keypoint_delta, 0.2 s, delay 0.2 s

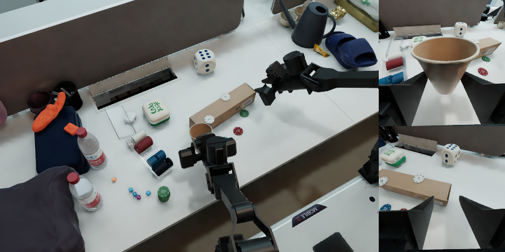R 275 863 746, -61 65 45, 59 0 80, 51. L 42 874 498, -23 50 84, 96 -1 27, 61. Camera 981, 0 84 54, 100 0 0

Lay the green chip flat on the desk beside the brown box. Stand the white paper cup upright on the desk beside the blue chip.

R500500500497500496502500504 L553540475553490493556482539
